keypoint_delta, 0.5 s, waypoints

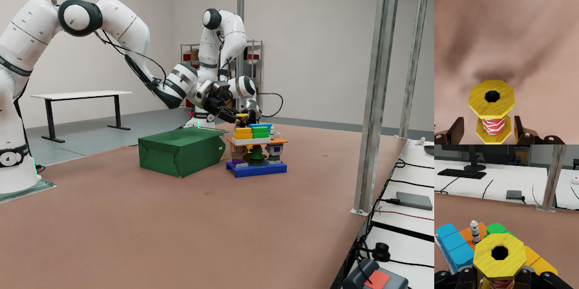R 104 203 1165, 81 47 -35, -40 0 -92, 39. L 157 354 1435, 0 82 -57, 100 0 0, 62. Camera 397, 0 24 97, 100 0 0

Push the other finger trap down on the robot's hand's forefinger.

R450466513497512509495510499 L505516491493504507502504508
